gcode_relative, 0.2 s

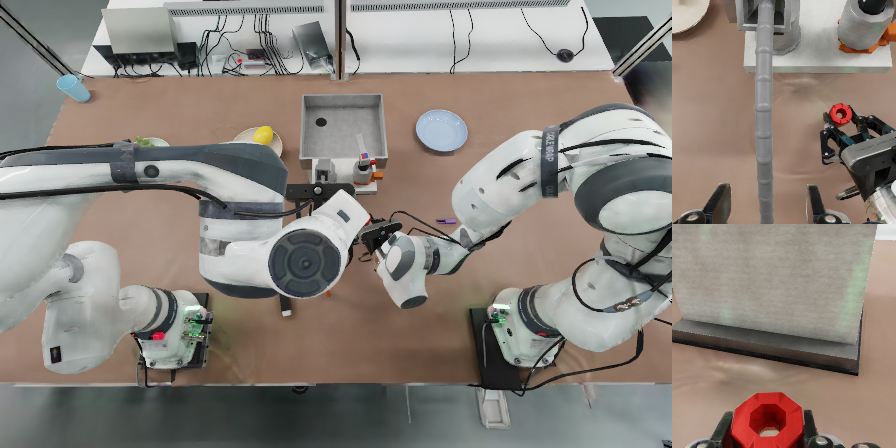R 292 -68 54, 82 27 -51, 32 -95 0, 43. L 149 50 346, 41 0 -91, 1 -100 0, 50. Camera -54 20 937, 35 1 -94, -1 -100 -1

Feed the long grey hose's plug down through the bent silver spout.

T1 G91 G1 X0.0 Y0.0 Z0.0 A0.0 B0.0 C0.0 S2.9
T2 G91 G1 X0.4 Y0.2 Z0.2 A0.0 B0.0 C0.0 S9.6
